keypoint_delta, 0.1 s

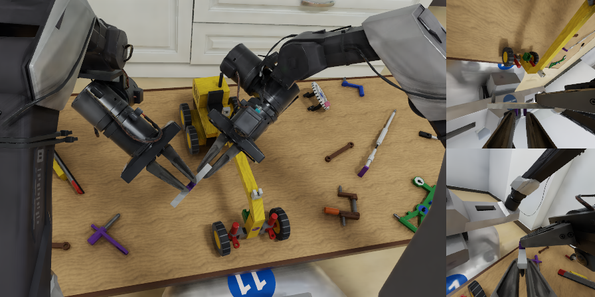R 31 495 306, -63 46 -63, -77 -28 57, 9. L -2 487 277, 77 48 -42, 63 -45 63, 15. Camera 992, 10 81 57, 99 -12 0

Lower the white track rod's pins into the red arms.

R500500500493498505507503495 L500500500508494509492506492
